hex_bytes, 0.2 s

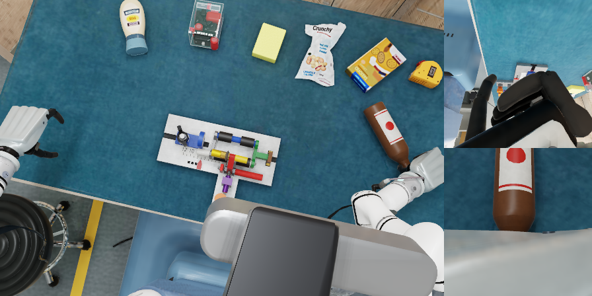R 495 1084 175, -21 86 46, 90 -1 43, 36, tips -31 75 136, -35 126 135, -30 80 72, -46 83 67, -64 89 60. L -382 935 210, 57 82 -5, 9 0 100, 69, tips 36 60 138, 39 143 136, 32 81 71, 49 85 65, 65 90 57. Camera 1125, 0 98 19, 100 0 0

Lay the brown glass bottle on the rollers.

7D27FE8438008008009E1800800800800800800800800800800800800800800800800800800800800800365800800800800800800800800800800800800800800800
